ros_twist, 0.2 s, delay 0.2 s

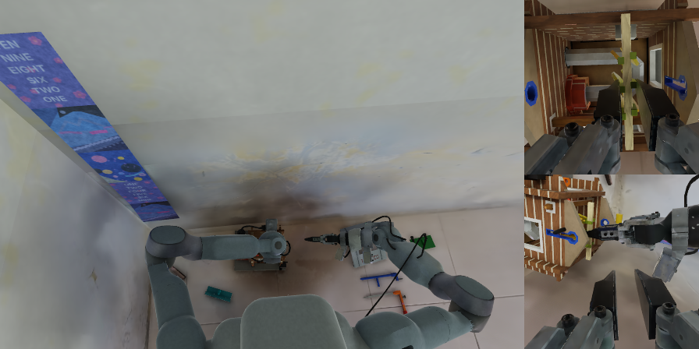R 366 -160 255, 15 93 -33, -16 35 92, 16. L 393 -16 157, 26 -2 -97, -8 -100 0, 13. Camera 64 36 1572, 41 -3 -91, -8 -100 -1

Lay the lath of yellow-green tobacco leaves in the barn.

right_twist: {linear: {x: 0.000, y: 0.000, z: 0.000}, angular: {x: 0.00, y: 0.00, z: 0.00}}
right_gripper: {position: 0.017}
left_twist: {linear: {x: 0.000, y: -0.001, z: -0.002}, angular: {x: 0.00, y: 0.00, z: 0.00}}
left_gripper: {position: 0.000}
